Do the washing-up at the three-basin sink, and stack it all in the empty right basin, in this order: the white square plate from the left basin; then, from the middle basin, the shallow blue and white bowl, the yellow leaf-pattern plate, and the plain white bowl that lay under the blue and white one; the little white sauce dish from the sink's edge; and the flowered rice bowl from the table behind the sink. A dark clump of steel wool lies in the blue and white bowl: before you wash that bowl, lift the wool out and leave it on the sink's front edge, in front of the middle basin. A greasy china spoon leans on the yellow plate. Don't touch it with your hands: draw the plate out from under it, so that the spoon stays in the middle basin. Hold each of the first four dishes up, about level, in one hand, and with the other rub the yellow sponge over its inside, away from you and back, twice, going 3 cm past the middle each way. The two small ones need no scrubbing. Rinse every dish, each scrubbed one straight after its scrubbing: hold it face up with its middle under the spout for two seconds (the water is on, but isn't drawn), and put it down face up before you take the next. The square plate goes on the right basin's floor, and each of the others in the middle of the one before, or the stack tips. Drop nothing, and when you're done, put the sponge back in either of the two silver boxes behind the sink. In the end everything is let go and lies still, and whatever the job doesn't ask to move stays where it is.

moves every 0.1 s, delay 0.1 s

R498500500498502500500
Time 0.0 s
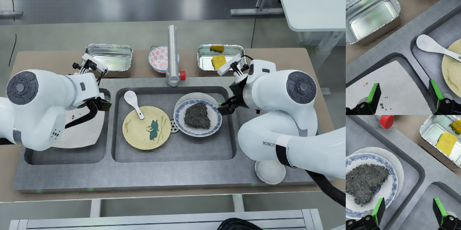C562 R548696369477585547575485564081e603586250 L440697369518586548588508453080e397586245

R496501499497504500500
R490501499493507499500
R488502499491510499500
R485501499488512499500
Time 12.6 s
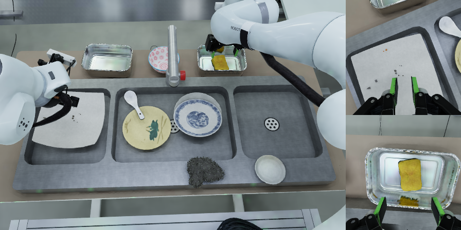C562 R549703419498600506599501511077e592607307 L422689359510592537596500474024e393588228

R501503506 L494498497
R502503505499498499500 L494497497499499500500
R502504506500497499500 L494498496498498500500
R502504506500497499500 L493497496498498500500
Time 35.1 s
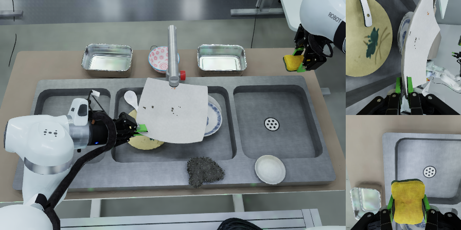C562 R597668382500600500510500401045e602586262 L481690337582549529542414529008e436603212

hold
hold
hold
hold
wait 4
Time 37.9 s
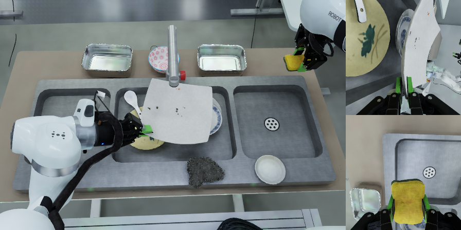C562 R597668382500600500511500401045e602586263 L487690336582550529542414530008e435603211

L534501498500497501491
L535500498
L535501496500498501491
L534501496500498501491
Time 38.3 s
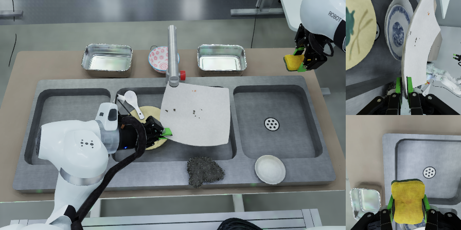C562 R597668382500600500511500401045e602586263 L501690334581551530542415531008e436605208

L534501497
L535501497500497501492e505500505
L535501498
L535501499499498501492
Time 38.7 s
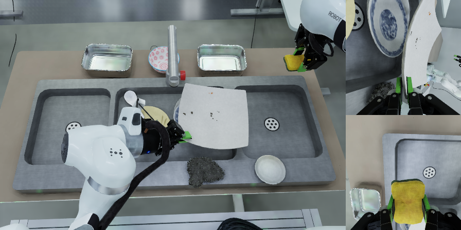C562 R597668382500600500511500401045e602586263 L515690331579552532542415532008e438607208

L536501500499498500492
L535502502
L535502502500498501493
L536502503500498501493
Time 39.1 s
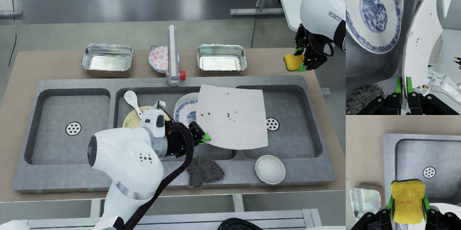C562 R597668382500600500511500401045e602586263 L530691331579552533542416534007e443608211

L536502504
L536503503500497501493
L536502503500497501493
L536501504
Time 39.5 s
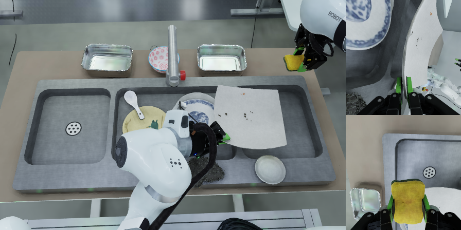C562 R597668382500600500511500401045e602586263 L544692331577553535542416536007e450613213

L536502504500498501493
L534504508
L535505509500498501493
L535507511500498501493
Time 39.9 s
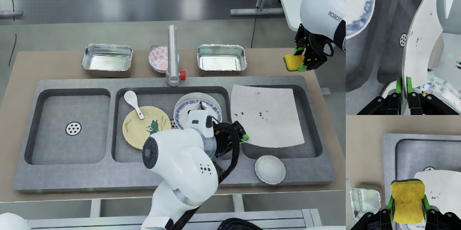C562 R597668382500600500511500401044e602586263 L558693333576554536542417537007e457620216

L533508514
L529511511500497501493
L524513508
L512509505
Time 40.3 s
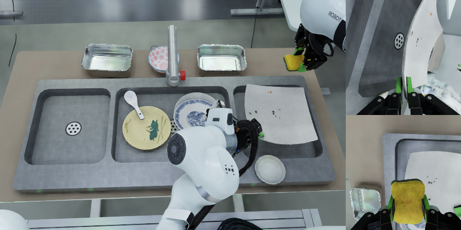C562 R597668382500600500511500401044e602586263 L571698337574556537542418539007e465628221

L506509503
L501510503
L502514502500499500493
L503510502
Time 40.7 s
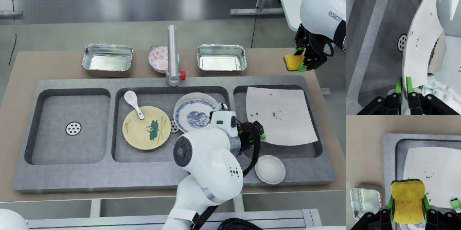C562 R597668382500600500511500401044e602586263 L573703338574556538543418539007e468632222

L503504502
L501503502
L500506502
L500507502
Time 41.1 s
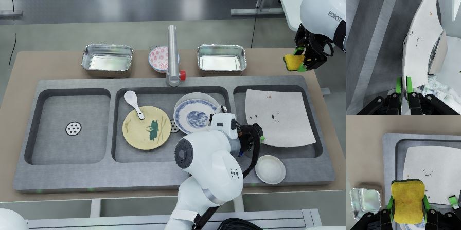C562 R597668382500600500511500401044e602586263 L573707338573557538542419540007e469634223

L501504502
L501503502
L501501501
L501501501
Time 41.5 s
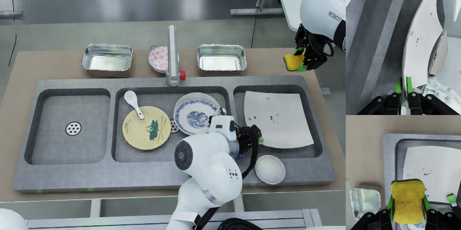C562 R597668382500600500511500401044e602586263 L573709338573557538542419540007e470636223

L501499501499499502515
L501498501498499504515
L500498502497499507515
L499501501496500507507
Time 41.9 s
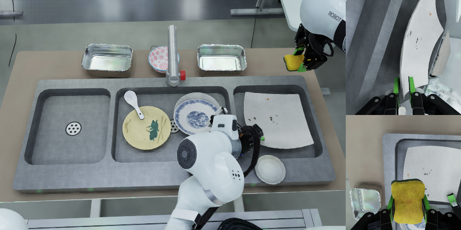C562 R597668382500600500511500401044e602586263 L573709338571560537545421541018e470635223

L499502501498500505500
hold
L500502499
hold
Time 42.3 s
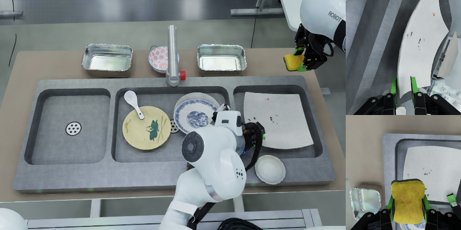C562 R597668382500600500511500401044e602586263 L573709338568564535549424543021e469633225

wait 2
L498500499
L497498499
L493494496
L489491495
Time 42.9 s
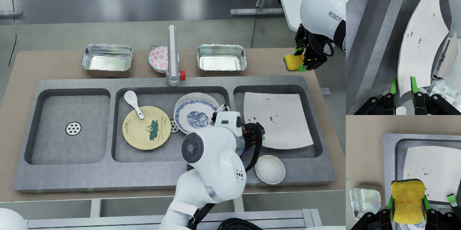C562 R597668382500600500511500401044e602586263 L573709338568564536549424543021e469632225

L486490493
L486490493
L483490495499498500500
L480490497499496501500
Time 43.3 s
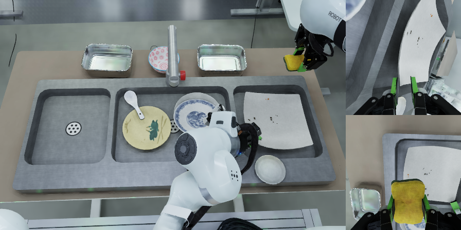C562 R597668382500600500511500401044e602586263 L568704336568564536549424543021e465628222

L473490499499494502500
L469490499499493503500
L465492500499492503500
L464494501499491503500
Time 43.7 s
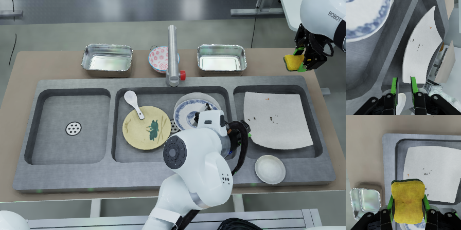C562 R597668382500600500511500401044e602586263 L557700336563566542546426548021e460622219

L464498501499491503500
L464501500499492503500
L464503500499492502500
L464504500499491502500
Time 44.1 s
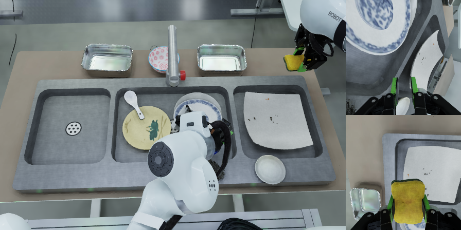C562 R597668382500600500511500401044e602586263 L543698337555568548542428555021e455617215

L464505500499491503500
L464505500499491503500
L466506502499492503500
L471508502499493503500
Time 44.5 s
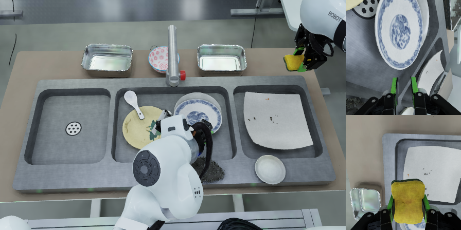C562 R597668382500600500511500401044e602586263 L528700337546570555536429561021e451615212

L480507502499495502500
L484506503499496501500
L486506503499496501500
L487506502499497501500
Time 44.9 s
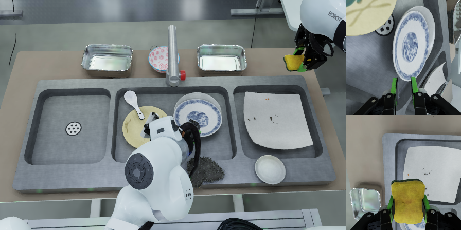C562 R597668382500600500511500401044e602586263 L520702339540572557533431564021e449614211

L490505501500498501500
L492505501500498501500
L494504501
L495504501500498501500
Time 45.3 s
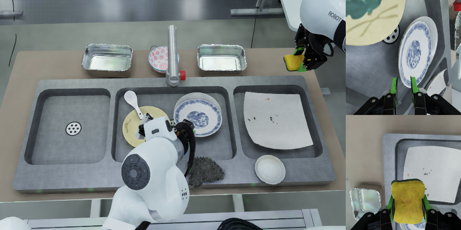C562 R597668382500600500511500401044e602586263 L516704339537572558531431566021e449614210

L493504502
L492506502500498501500
L494505501
L498503500
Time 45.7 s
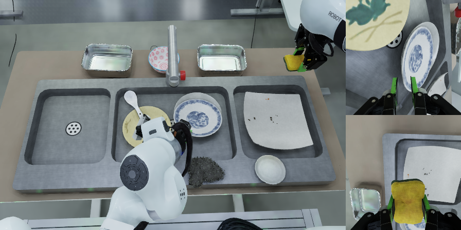C562 R597668382500600500511500401044e602586263 L514705340536572559530431566021e449614210

hold
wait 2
L500504502
L501506504
R497501497 L504511508500500499500
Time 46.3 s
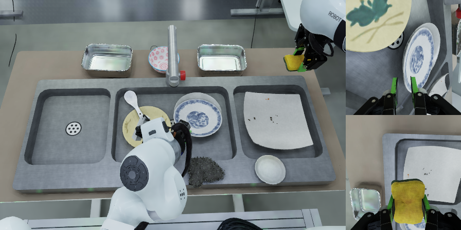C562 R597668382500600500511500401044e602586263 L513706340535573559530431566021e450615211

R493501494 L507514510
R485503487499500500490 L506514511
R479504481498500500490 L506511509
R475506477 L504506505500500499478
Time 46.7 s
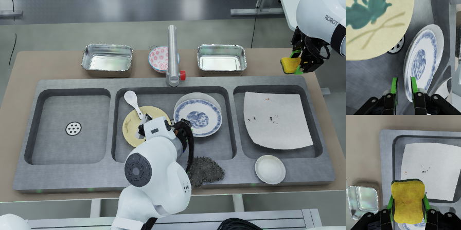C562 R593668379500600498511498401044e602586261 L515711344536572559529431567021e455619212

R475506477498500500490 L503504503500500499478
R475506477498500500490 L501502502500500500480
R475507478497500499490 L501502500499500500489
R476507478 L499504499499500501491
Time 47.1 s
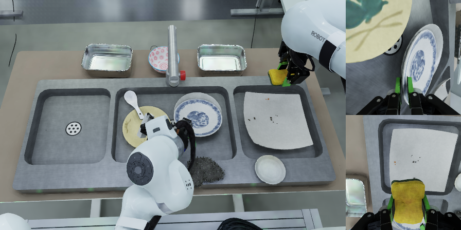C562 R583671369501600495512495401044e601586255 L516711345536571560528430566009e457621213

R475506477498500500490 L499504499499500500491
R476505477498500500490 L499501499501500499491
R475506477497500500490 L499497499504500498491
R475507478 L500488500510500497491
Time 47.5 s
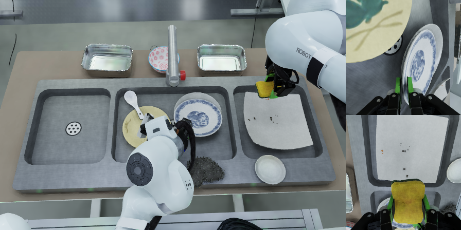C562 R573673360501600491512491401044e600586251 L516711345537570561528429565009e458623211

R475506477498500500490 L500481500515500495491
R476506477498500500490 L500480498516502494493
R475506477497500500490 L500479497515504494493
R476507478 L500482494510509495493
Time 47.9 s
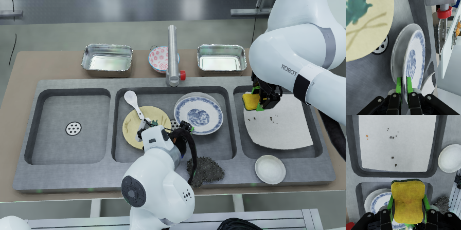C562 R562676351502599488513487402044e599586247 L516705345541555573524416549007e458637200

R475506478498500500490 L500485491507514496493
R475506477498500500490 L499488488504518497493
R476506478497500500490 L498488487503519497493
R476506478497500500490 L499490485502519497493
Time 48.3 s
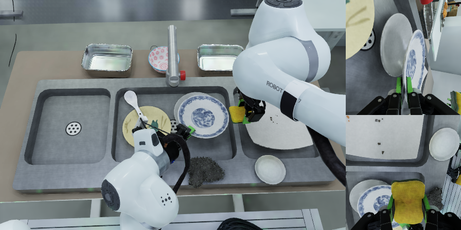C562 R552678341502599484513484402044e599586245 L517700341558546567529411536007e455650190

R475506477 L499489486503519497493
R476506478498500499490 L499491487503518497493
R480506481 L499492488502515497493
R486504487498500500490 L499493492502511498493
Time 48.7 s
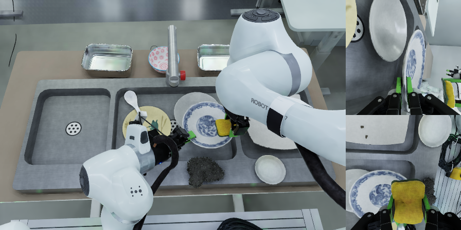C562 R542681332503598481514481403044e598586244 L517697335575541551533409525007e453651187

R489504490 L500494493501509499493
R490503491 L500495495501508499493e502484507
R490503491499500500490 L499496496501507499493e502480508
R492503493 L499495497500506499493
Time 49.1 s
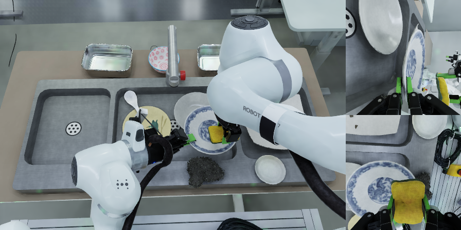C562 R538682328503598479514479403044e598586244 L517695332582540541535408518007e454649188

R495503495 L500496496500505499493
R496502496 L499498497500504499493
R495502496 L499498497501503499493e499486505
R495502495499501500490 L500497497501504499493e499482507
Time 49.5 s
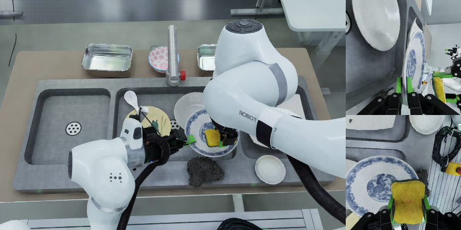C562 R535682326503598478514478403044e598586244 L517694331585539536536408515007e454644191

R494502495 L500496497500504499493
R496502497 L499497499
R498501499
Le499494502
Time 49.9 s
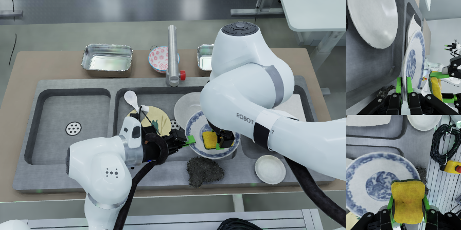C562 R534683324503597477514477404044e598586244 L517694330586538533535407514007e454640192

Le499494502
hold
hold
hold
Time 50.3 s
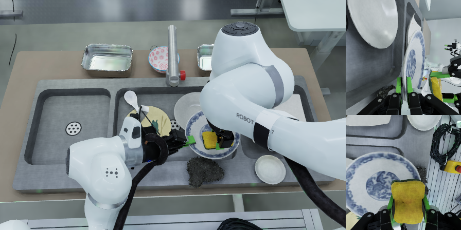C562 R534683324503597477513477404044e598586244 L517694330586538533535407513007e454639193

hold
hold
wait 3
R500514499500500498490
R499529499499500497490
